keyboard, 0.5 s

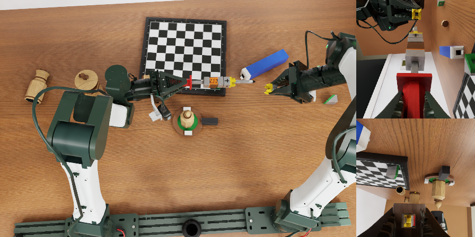R 258 770 355, -70 71 9, -4 8 -100, 24. L 2 762 370, 99 1 17, -3 100 8, 20. Camera 895, -1 94 33, 100 1 0

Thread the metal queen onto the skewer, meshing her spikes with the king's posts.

R> r1 x24 L> d1 r2 i1 x20
